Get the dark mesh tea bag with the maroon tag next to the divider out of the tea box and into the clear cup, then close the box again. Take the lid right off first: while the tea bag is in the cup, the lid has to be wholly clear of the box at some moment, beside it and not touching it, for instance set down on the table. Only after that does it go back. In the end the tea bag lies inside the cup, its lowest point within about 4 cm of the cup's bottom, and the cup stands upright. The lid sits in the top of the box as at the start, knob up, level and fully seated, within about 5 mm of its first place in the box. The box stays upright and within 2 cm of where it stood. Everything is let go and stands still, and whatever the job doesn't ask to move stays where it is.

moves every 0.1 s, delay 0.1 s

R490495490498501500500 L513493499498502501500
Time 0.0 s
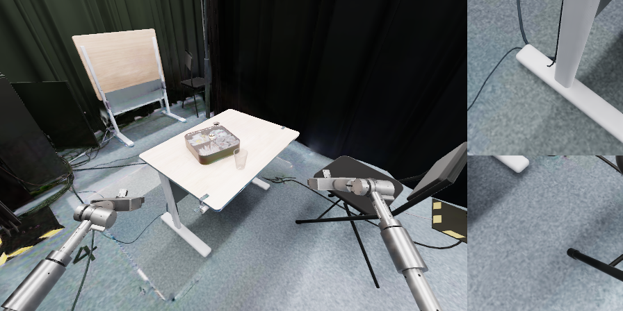C536 R598662418499567574600500501078e604624271 L388672402500568573600499501078e384626256 E500537

R482487481497502500500 L527491494495504501500
R488491488 L519496496497502500500
R488491488498502500500 L518496496497502500500
R482488481496503500500 L527492494495504501500
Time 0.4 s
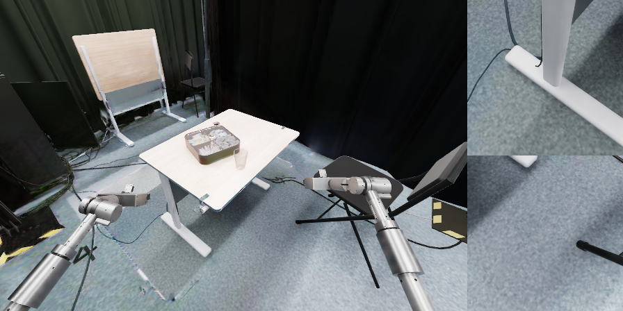C536 R591658412500569572600501499078e599625269 L396668402503571571600500496078e385626259 E500537

R480486480497502500500 L529490494495504501500
R478486479497502501500 L530489495495504501500
R480486478496503500500 L530490495494504501500
R480487479497503500500 L530489495495504501500
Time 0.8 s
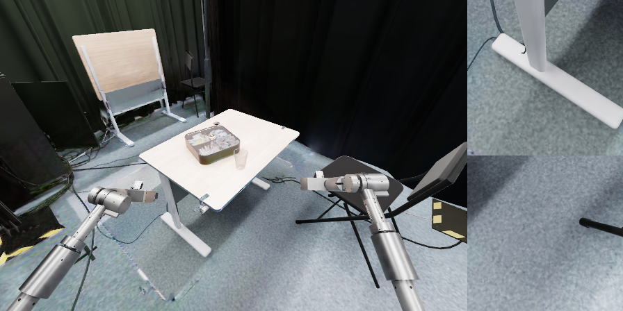C536 R583654403503574567600501494078e593625266 L408663401505575566599502490078e387626264 E500537

R479487479497502501500 L530489495495505501500
R479486478496502501500 L531489495495505501500
R480486479496503500500 L530489495495504501500
R479486479497503500500 L530489495495504501500
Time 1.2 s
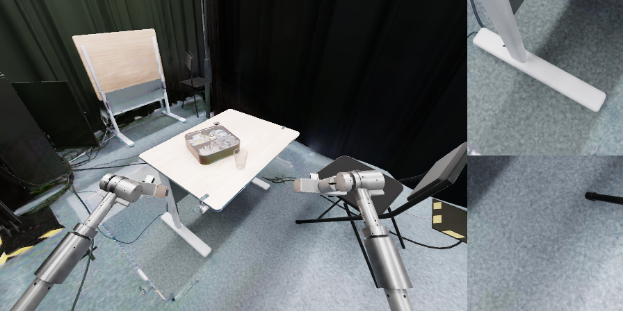C536 R574649393505578562599502490078e585625263 L421656400508580560598503483078e391625271 E500537

R478486479497502500500 L531489495495504501500
R480487479496502500500e495499501 L531489495495504501500
R480487479496502501500e499500504 L531488496495504501500
R479486479497502500500 L531488496495505501500
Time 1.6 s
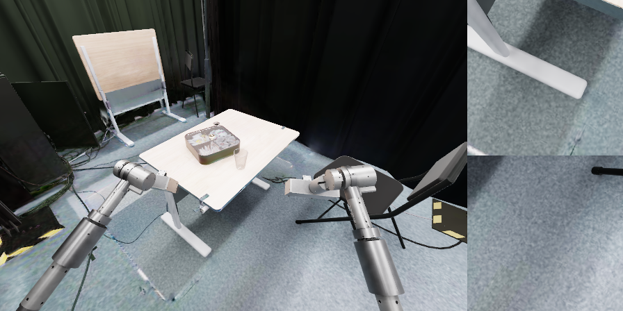C536 R563644382506582557599502486078e579624262 L434650399510583554597504476078e396623280 E500537

R480486480497503500500 L530489495495505501500
R479486479496503501500 L530489495495504501500
R478486479496502500500e500499510 L531488496495504501500
R479486480497502500500e505500513 L531488496495504501500
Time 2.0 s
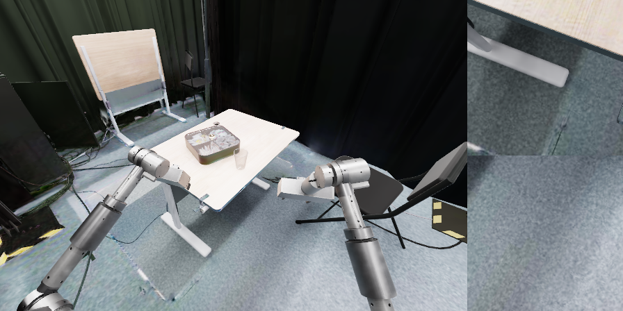C536 R554639373508585551598502482078e575623262 L447644398513587548595504468078e402620289 E500537

R481486480497502500500 L531488495495504501500
R479486479497502500500 L531487495495505501500
R479486479497503500500e495497512 L530488496495505501500
R479485479496503501500e499497517 L530487496495504502500
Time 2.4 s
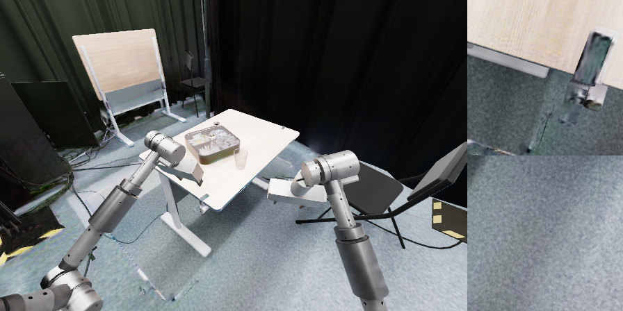C536 R545633363509588546597501478078e572622266 L460637397514590541592503462078e409615299 E500537

R480484480496502500500 L531486495495504502500e513483523
R480484481497502500500 L530486495495504501500e512483522
R475480476496502501500e488492518 L535482495494506501500
R471475472495503501500e486489524 L540478495493507502500
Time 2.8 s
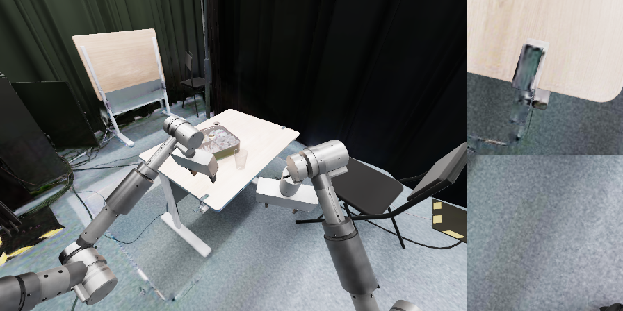C536 R536627353511591540596501473078e568619271 L473630395515593533589502455078e416607308 E500537

R473475476496503501500 L537477496494506502500
R479477481497503501500 L532480496495505501500
R489487490e495493515 L517490497497502501500
R498496499e505498512 L504501497
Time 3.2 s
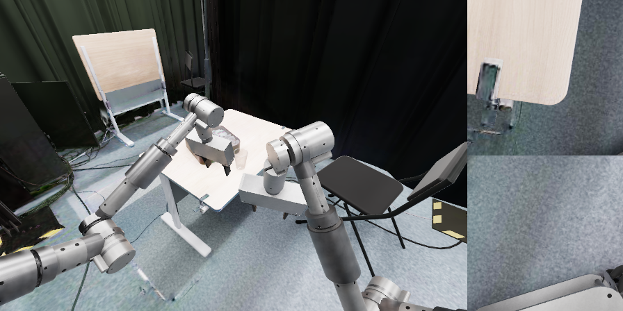C536 R525618343511593534595500469078e561615278 L487620395515595526585500447078e425596317 E500537

R501499502 L500504496
L500504496
R501499501 L500505497
R501499501 L500505497e496501500
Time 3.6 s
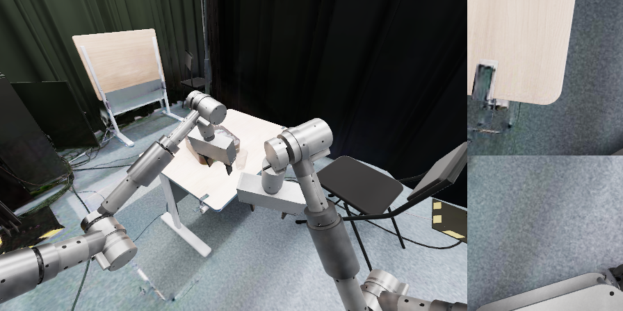C536 R525617343511593534595500469078e562615280 L488620394515596525585500447078e426595318 E500537

L500503498
hold
hold
B505500501
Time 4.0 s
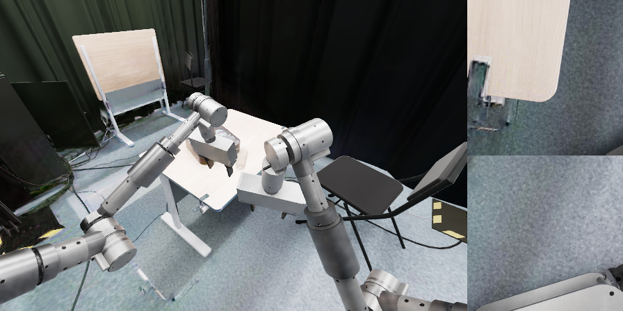C536 R525617343511593534595500469078e562615280 L488621393515596524585500447078e425595318 E500537

B510500501
B515500501
B518501502
B518501502
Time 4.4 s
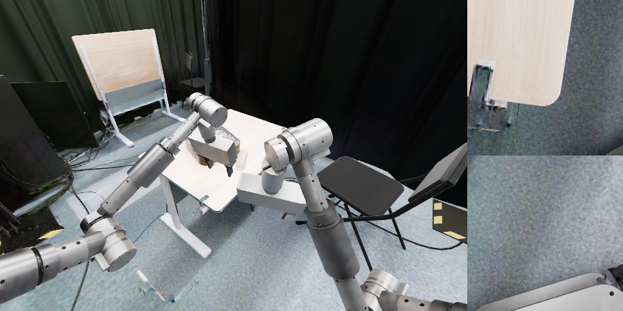C536 R525617344511593534595500469078e562615281 L488621394515596524585500447078e425595318 E500537

B518501502
B518501502
B518501502
B519501502
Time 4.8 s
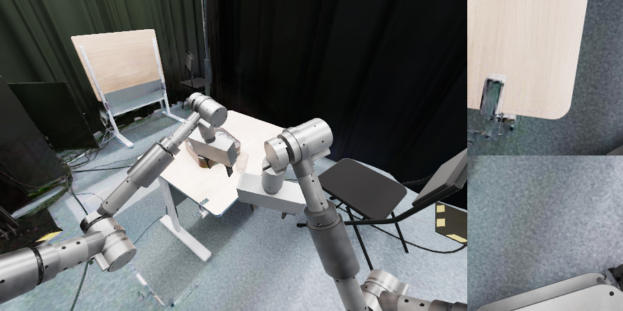C537 R527621347510593534596500470078e565619285 L490625397514596524586500448078e428600320 E500537

B519501502
B519501502
B519501502
B518501502
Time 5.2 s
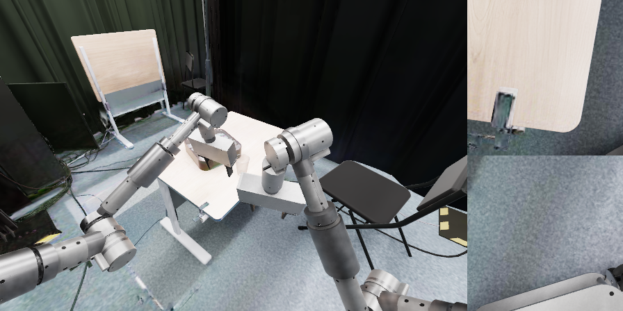C537 R525620342510593534596500471078e563618279 L487625391514596524586500449078e425599314 E500537

B518501502
B518501502
B518501502
B519501502
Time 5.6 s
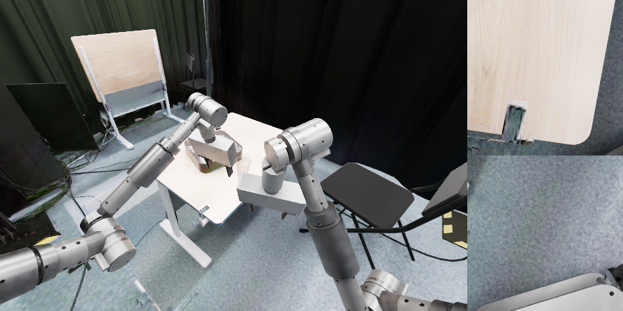C537 R528622344510593534596500471078e566620282 L490627393514596524586500449078e429601316 E500537

B519501502
B519501502
B519501502
B518501502
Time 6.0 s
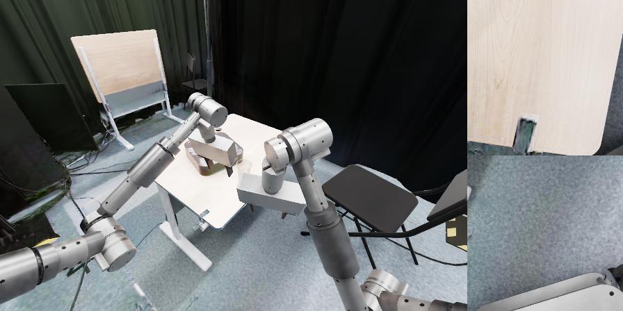C536 R524616343510593534596500471078e562614280 L487621393514596524586500449078e425595316 E500537

B518501502
B518501502
B518501503
B519501502
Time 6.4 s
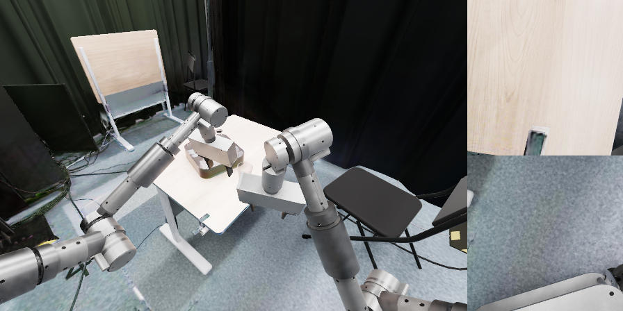C537 R525620342510593534595500470078e562618279 L488624392515596524585500448078e426599316 E500537

B519501502
B519501502
B519501502
B518501502
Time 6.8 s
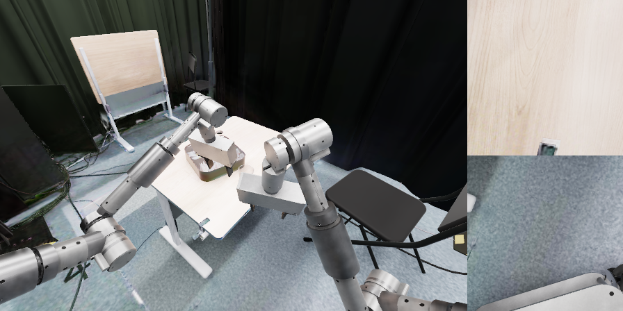C538 R523623341510593534596500471078e561620279 L486627391514596524586500449078e424601314 E500537

B518501502
B518501502
B518501502
B519501502
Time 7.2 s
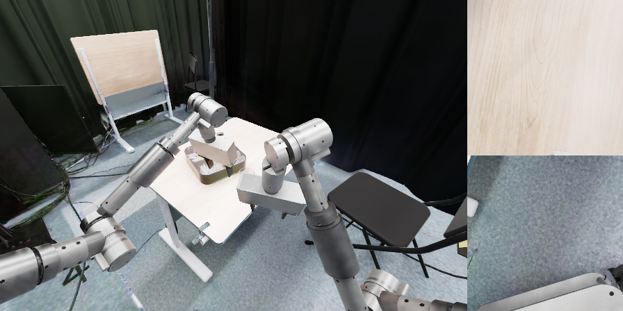C537 R528620340510593534595500470078e566618277 L492624390514596524585500448078e429598314 E500537

B519501502
B519501503
B519501503
B518501502
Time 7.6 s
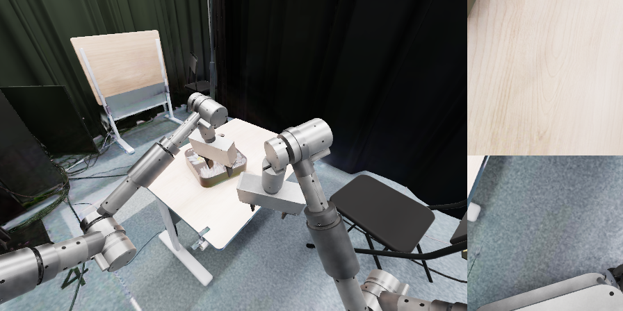C537 R525620343510593534595500470078e562618280 L488625393515596524585500448078e426599317 E500537

B518501502
B518500502
B518500502
B519501502
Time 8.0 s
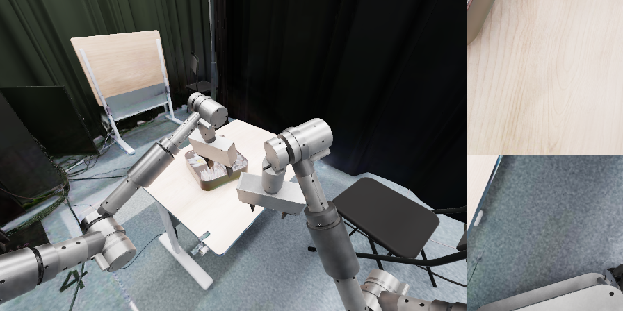C537 R523622345510593534596500471078e562619282 L486626394514596524586500449078e424600318 E500537

B519501502
B519501502
B519501502
B519501502
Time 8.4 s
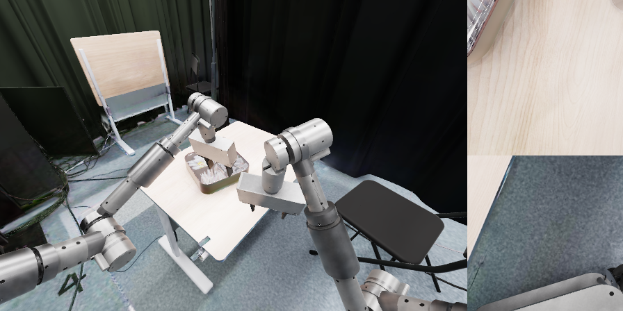C537 R529620344510593534596500471078e567618281 L492625393514596524586500449078e430599316 E500537

B518501502
B518501502
B518501502
B518501502
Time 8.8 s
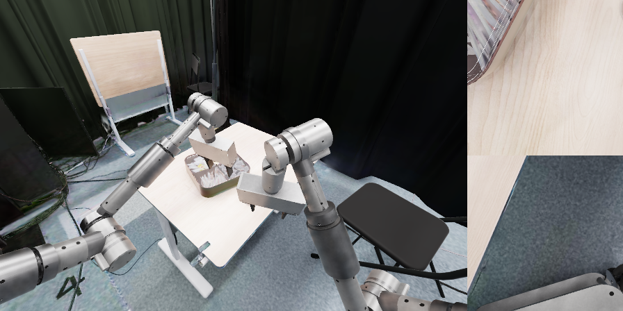C538 R524621341510593534596500470078e562619278 L487625390514596524586500448078e425600314 E500537

B519501502
B519501502
B519501502
B519501502
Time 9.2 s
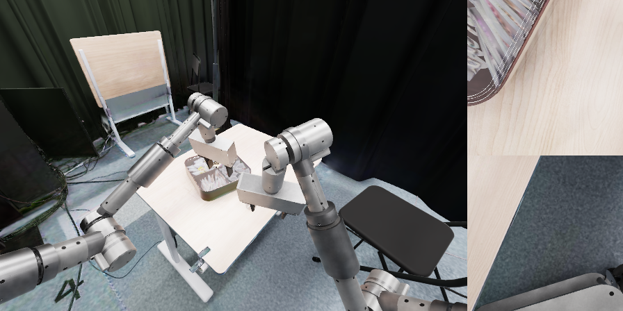C537 R522622343510593534595500470078e559619281 L485626393514596524585500448078e422600317 E500537

B518501502
B518501502
B518501502
B519501503
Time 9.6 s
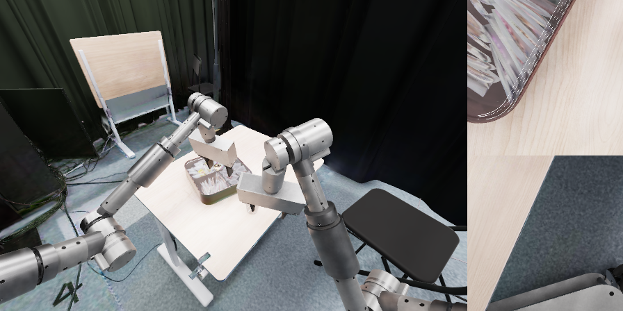C537 R525624343510593534596500471078e563622280 L488628392514596524586500449078e426602316 E500537

B519501503
B519501502
B519501502
B518501502
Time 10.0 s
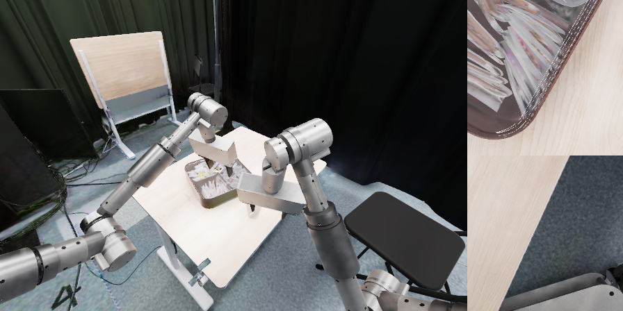C537 R523620344510593534596500471078e561617282 L486624394514596524586500449078e424598317 E500537

B518501502
B518501502
B518501502
B519501502
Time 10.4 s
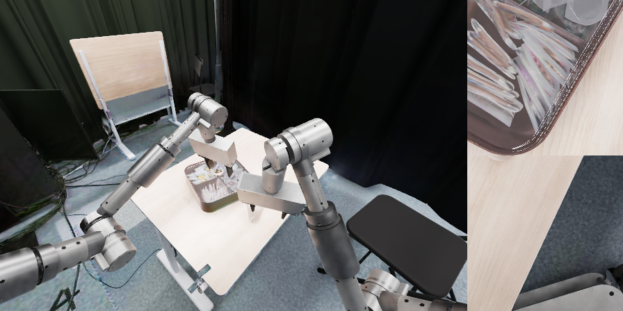C538 R526622342510593534595500470078e563619280 L489626392514596524586500448078e426600316 E500537

B519501502
B519501502
B519501502
B518501502
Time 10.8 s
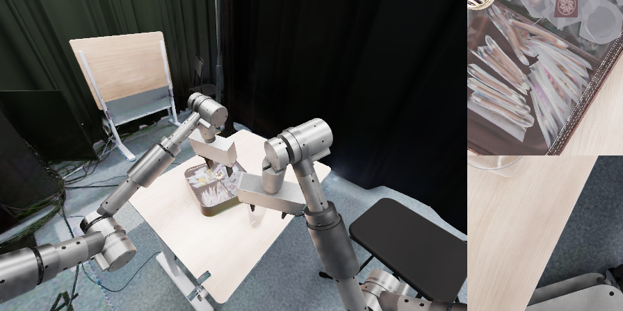C538 R525623343510593534595500470078e562620280 L488627393514596524585500448078e425601317 E500537

B518501503
B518501502
B519501502
B519501502
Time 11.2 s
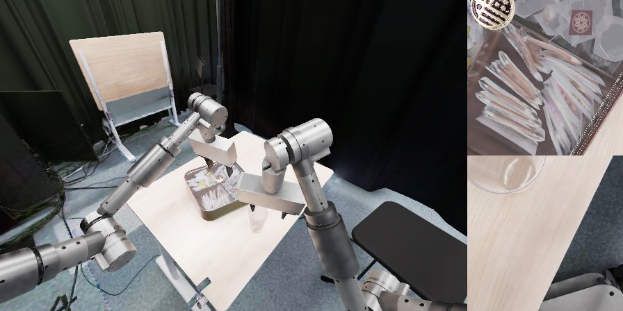C538 R523622342510593534596500470078e561620279 L486626391514596524586500448078e424600315 E500537

B519501502
B519501502
B518500502
B518500502
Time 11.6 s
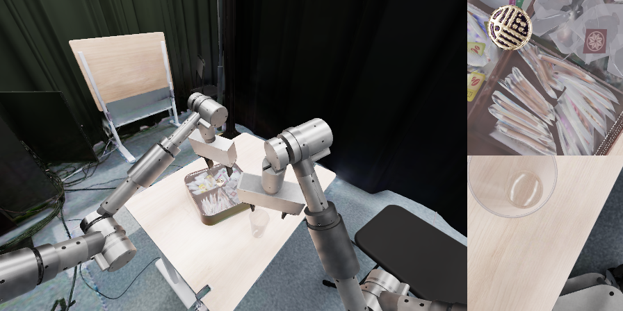C537 R524621344510593534595500470078e562619282 L487626394514596524586500448078e425600318 E500537

B518501502
B519501502
B519501502
B519501502
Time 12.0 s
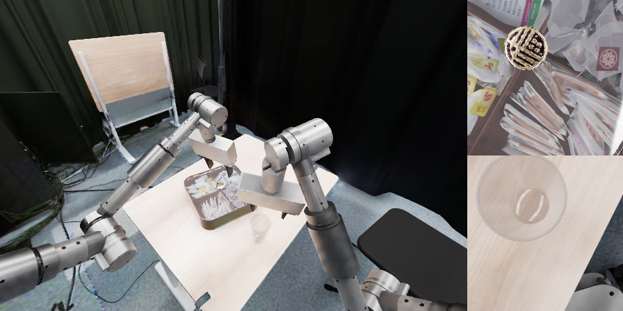C537 R524620342510593534595500470078e562617279 L487624391514596524586500448078e425598315 E500537

B514501502
B509501501
hold
hold
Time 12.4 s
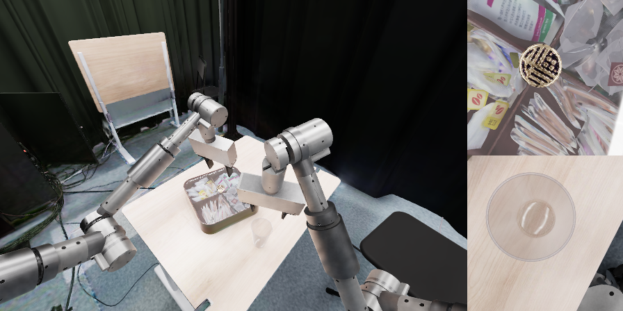C537 R525618344510593534596500471078e563616282 L487623393514596524586500449078e426597316 E500537

hold
hold
L499515500498500501479
L499530499495500502479
L499526499496500502494
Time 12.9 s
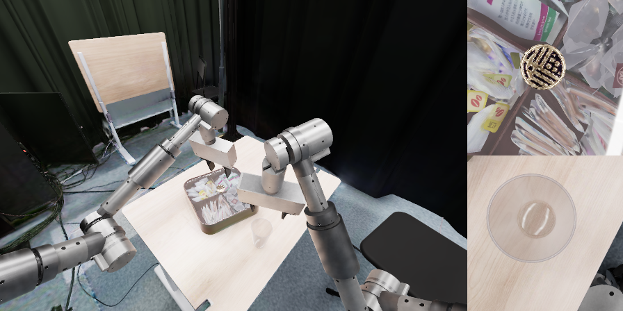C537 R525618344510593534596500471078e563616281 L487627393513597522586500450061e426597316 E500537

L499525500496500503500
L498529499495500503500
L500525499496501502500
L500513500
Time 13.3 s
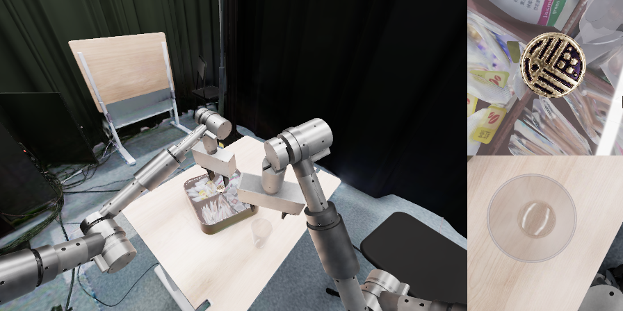C537 R525618344510593534596500471078e563616281 L485639393509598516587500450058e426597316 E500537

L500510500498500501500e496497504
L500513499e496497505
L500512499498500501500
L499511500
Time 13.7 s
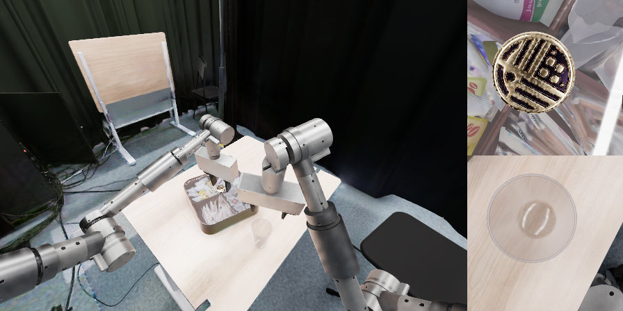C537 R525618344510593534596500471078e563616281 L487645392508599512586499449058e425597316 E500537

L499509500499500501500
L500506500
L500505500499500501500
L500505500
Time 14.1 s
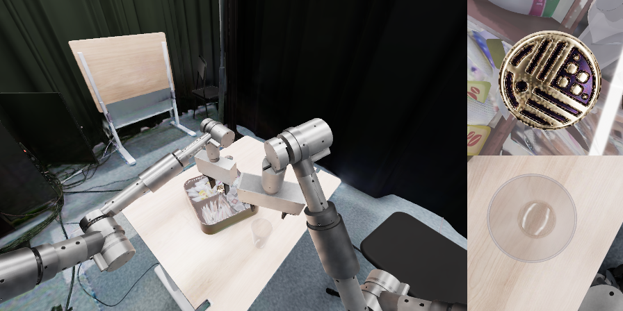C537 R525618344510593534596500471078e563616281 L486648393507599511586500450058e425596317 E500537

L500505500
L500505499499500500500
L500504500e498496504
Le497496504
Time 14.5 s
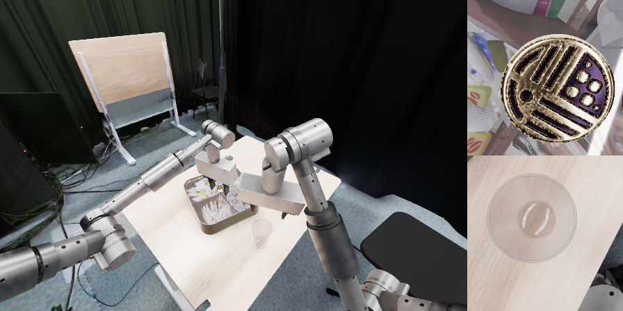C537 R525618344510593534596500471078e563616281 L486650393506599509586499450058e426596317 E500537

hold
hold
hold
hold
L500500500500500501460
